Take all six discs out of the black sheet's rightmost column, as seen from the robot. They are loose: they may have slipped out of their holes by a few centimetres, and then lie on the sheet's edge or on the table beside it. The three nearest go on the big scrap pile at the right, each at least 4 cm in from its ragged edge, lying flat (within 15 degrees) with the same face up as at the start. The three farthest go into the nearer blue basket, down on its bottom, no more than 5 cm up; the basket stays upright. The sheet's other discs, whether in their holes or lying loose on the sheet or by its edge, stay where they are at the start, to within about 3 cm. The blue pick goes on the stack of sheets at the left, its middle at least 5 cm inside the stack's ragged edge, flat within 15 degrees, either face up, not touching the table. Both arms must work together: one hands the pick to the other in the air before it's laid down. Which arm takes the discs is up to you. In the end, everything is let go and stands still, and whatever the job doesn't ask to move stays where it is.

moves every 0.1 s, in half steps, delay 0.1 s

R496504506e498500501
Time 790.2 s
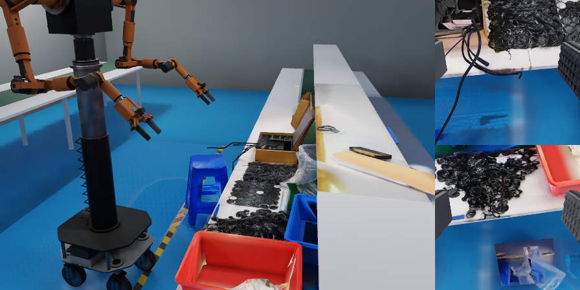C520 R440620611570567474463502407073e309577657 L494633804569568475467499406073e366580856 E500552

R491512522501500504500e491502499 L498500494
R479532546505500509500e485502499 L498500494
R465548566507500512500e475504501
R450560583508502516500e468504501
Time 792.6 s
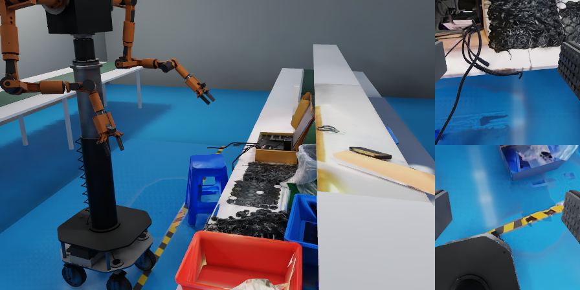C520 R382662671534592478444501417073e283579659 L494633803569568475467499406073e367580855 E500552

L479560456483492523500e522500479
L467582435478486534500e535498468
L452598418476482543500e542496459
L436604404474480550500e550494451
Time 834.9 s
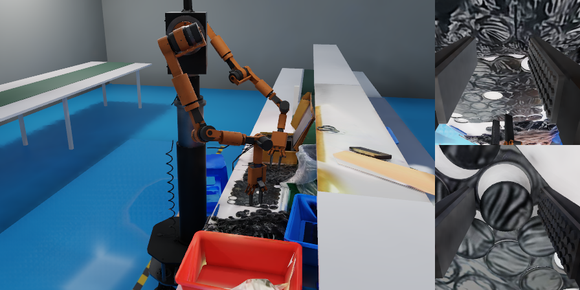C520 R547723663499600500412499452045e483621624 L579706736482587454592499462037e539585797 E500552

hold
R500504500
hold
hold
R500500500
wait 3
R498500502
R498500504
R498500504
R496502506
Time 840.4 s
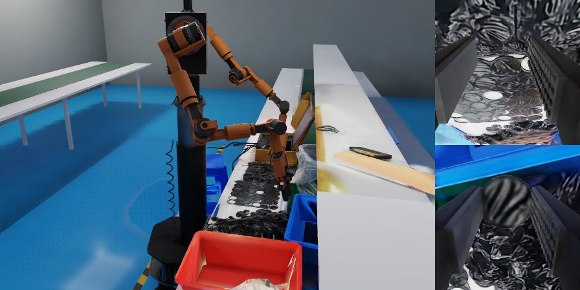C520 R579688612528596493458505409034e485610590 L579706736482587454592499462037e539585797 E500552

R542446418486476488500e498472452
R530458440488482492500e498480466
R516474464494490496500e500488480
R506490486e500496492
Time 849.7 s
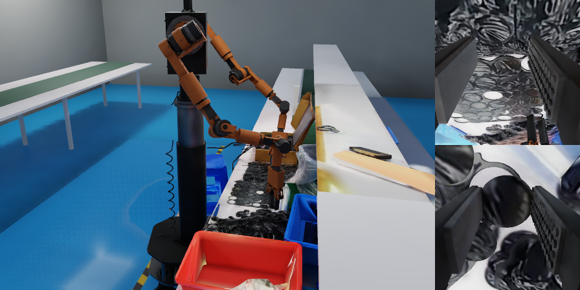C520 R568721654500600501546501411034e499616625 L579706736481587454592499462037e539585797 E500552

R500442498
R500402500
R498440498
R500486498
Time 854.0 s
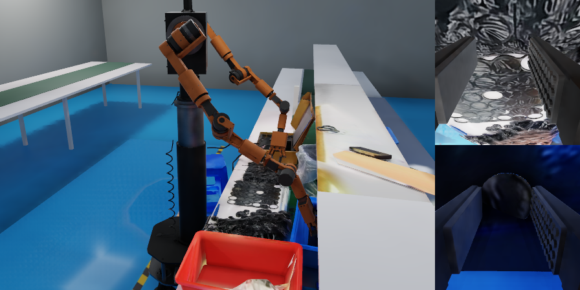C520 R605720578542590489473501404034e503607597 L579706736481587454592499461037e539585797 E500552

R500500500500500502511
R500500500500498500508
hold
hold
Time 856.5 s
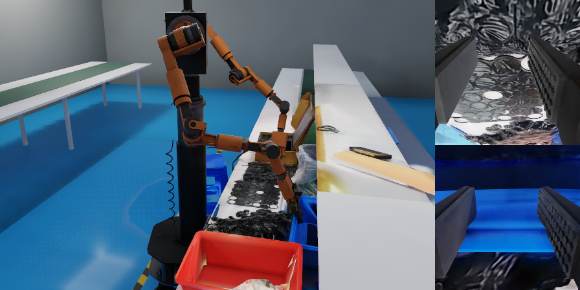C520 R586701592542590489473501404044e476609587 L579706736481587454592499462037e539585797 E500552

R494502504
R496502502
hold
hold
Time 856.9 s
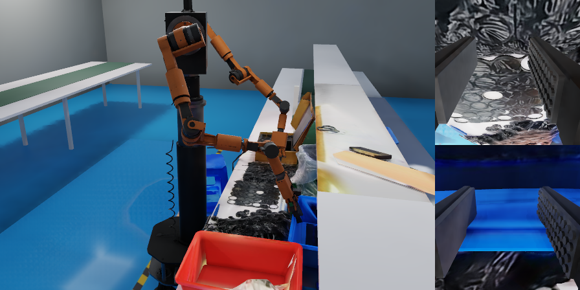C520 R585701592542590489473501404044e475609586 L579706736481587454592499462037e539585797 E500552

R492500504
R488500506
R498460502
R510418500
R504408502
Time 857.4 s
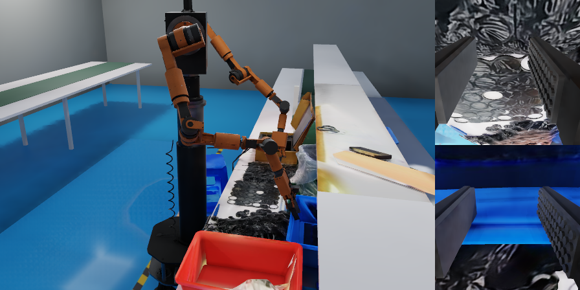C520 R584693593541590489474500403044e474608585 L579706736481587454592499462037e539585797 E500552

R494410510
R488412510
R488414508
R488414508
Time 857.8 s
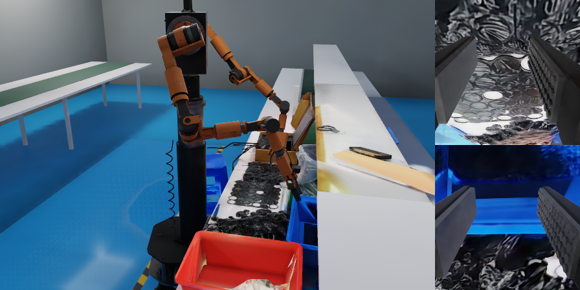C520 R582674595541590489474501403044e475605580 L579706736481587454592499462037e539585797 E500552

R488414510
R496450506
R500490500
hold
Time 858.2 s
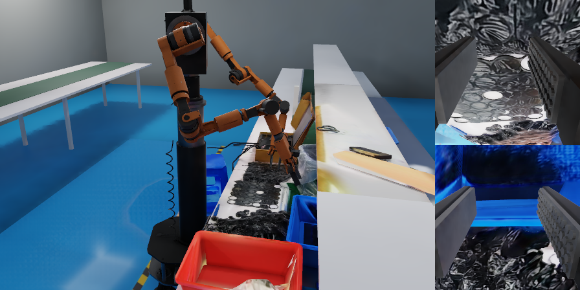C520 R581661597542590490474501403044e476603577 L579706736481587454592499462037e539585797 E500552

hold
R500504502500502500500e500504504
R498514508504508500500e502508508
R496528518510516502500e506512514
R494540528512522506500e512516522
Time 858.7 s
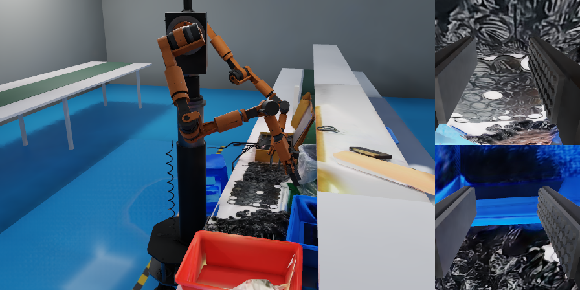C520 R580665598540591490467504406044e477604579 L579706736481587454592499462037e539585797 E500552

R494550538516526506500e516520530
R492558546518530508500e514524536
R486566552518536510500e516524542
R484570562520540510500e516526546
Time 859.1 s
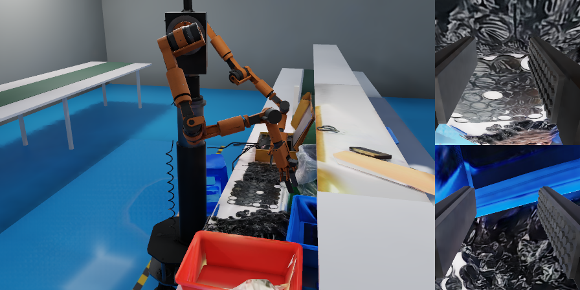C520 R578677607532594493444513418044e479608586 L579706736481587454592499462037e539585797 E500552

R482574570520542512500e518526550
R478574574518542514500e520524552
R474572578516544514500e518524556
R470570580516544514500e516522558
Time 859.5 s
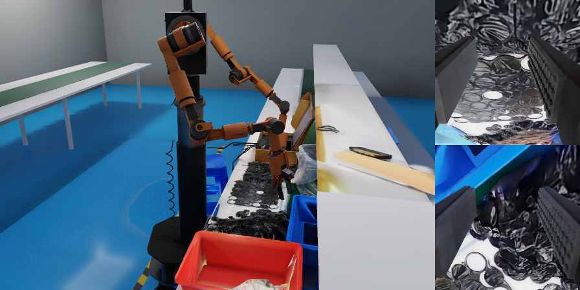C520 R573693622521598497419515444044e483613597 L579706736481587454592499462037e539585797 E500552

R468568586514542514500e514520558
R468562586510540514500e516518558
R466556582508538514500e516516556
R466550576506536512500e514514554
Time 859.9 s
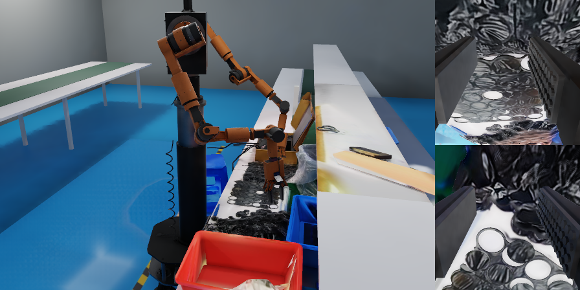C520 R565706639509600500404509475044e486617609 L579706736481587454592499462037e539585797 E500552

R468542570504532512500e512510548
R468536564502530510500e512508544
R474528554502524508500e508506538
R480522542502518508500e508504532
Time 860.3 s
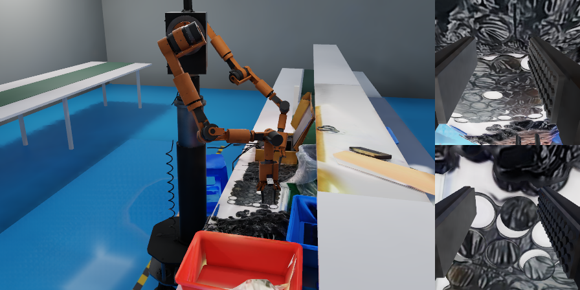C520 R558714652501600500400501498044e489619618 L579706736481587454592499462037e539585797 E500552

R486516530500514504500e506504522
R492510518500508502500e502502512
R496504506e502502506
hold
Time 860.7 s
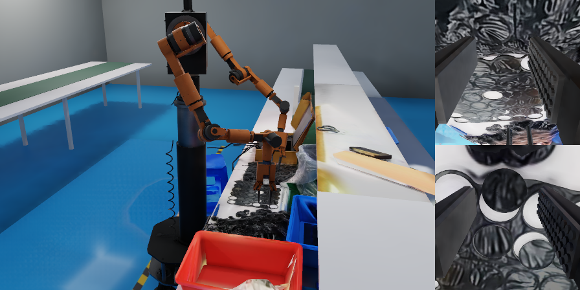C520 R556716657499600500400499504044e489619622 L579706736481587454592499462037e539585797 E500552

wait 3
R500508500
R500514500
R500514502
R500512500
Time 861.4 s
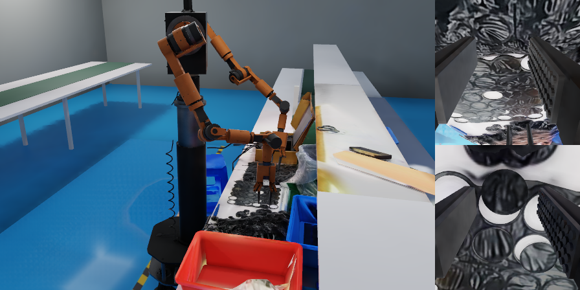C520 R556718657499600501400499505044e489619622 L579706736481587454592499462037e539585797 E500552

R500510500
R500510500
R500510502
R500508500
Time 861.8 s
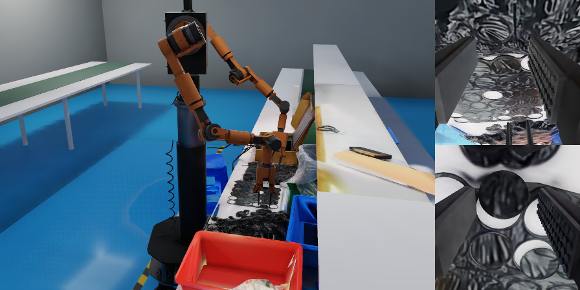C520 R556720657499600501400499505044e489619623 L579706736481587454592499462037e539585797 E500552

hold
hold
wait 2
R502504500
R502510498
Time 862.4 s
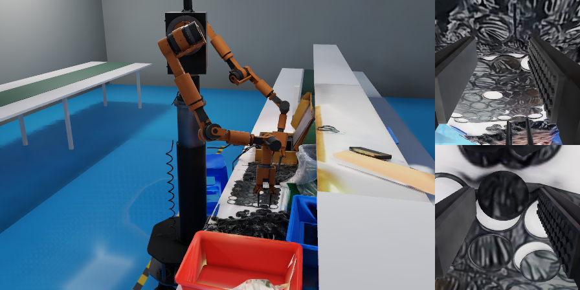C520 R556721656499600500400499505044e490619623 L579706736481587454592499462037e539585797 E500552

R502508500
R500508500
R500508500
R500504500500500500487
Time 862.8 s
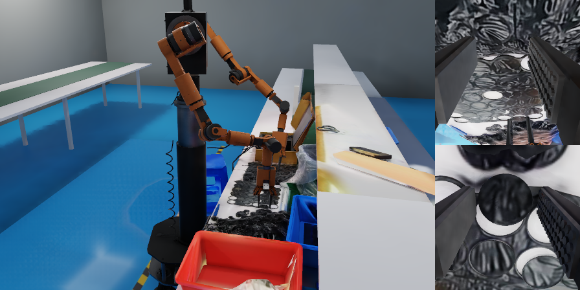C520 R556723656499600500400499505044e490619623 L579706736481587454592499462037e539585797 E500552

R500502500500500500487
R500502500500500500491
hold
hold
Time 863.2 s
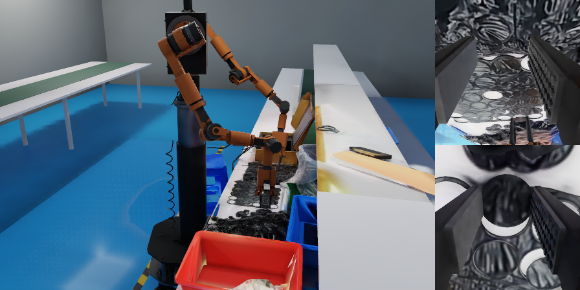C520 R557723656500600500400500505034e490619623 L579706736481587454592499462037e539585797 E500552

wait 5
R500498500
R500494500
R500488500
R500482500
R500440498
R500400498
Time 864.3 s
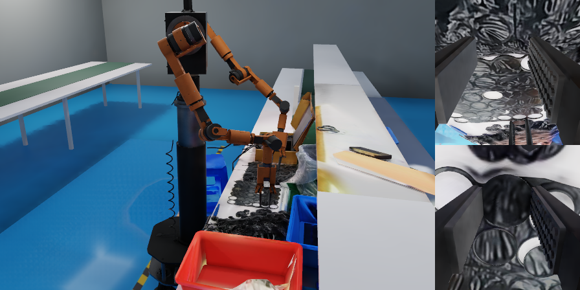C520 R556716657499600500400499504034e490619622 L579706736481587454592499462037e539585797 E500552

R498392498
R500390498
R498440498
R500488498
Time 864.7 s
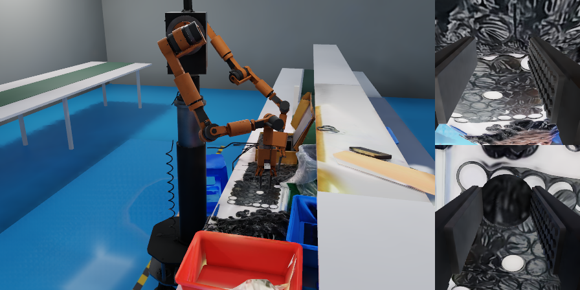C520 R558695657500600501400500504034e490618619 L579706736481587454592499462037e539585797 E500552

hold
hold
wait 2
R502502498500498500500e500500500
R504502490500494498500e500500492
